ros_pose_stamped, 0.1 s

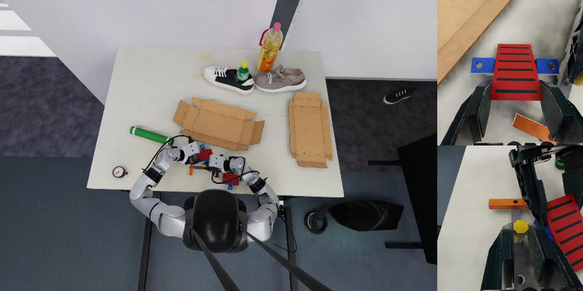R 240 62 47, 3 88 -47, 100 -3 1, 13. L 293 95 34, 25 -66 -71, -93 -36 0, 46. Camera 14 4 1000, 33 0 -95, 6 -100 2
right_pose: {position: {x: 0.2404, y: 0.0623, z: 0.0473}, orientation: {x: -0.614, y: -0.596, z: -0.373, w: 0.358}}
right_gripper: {position: 0.0134}
left_pose: {position: {x: 0.2931, y: 0.0946, z: 0.0336}, orientation: {x: 0.761, y: -0.523, z: 0.316, w: 0.218}}
left_gripper: {position: 0.0459}

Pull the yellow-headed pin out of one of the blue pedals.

right_pose: {position: {x: 0.2397, y: 0.0619, z: 0.0433}, orientation: {x: -0.617, y: -0.596, z: -0.368, w: 0.358}}
right_gripper: {position: 0.0000}
left_gripper: {position: 0.0000}
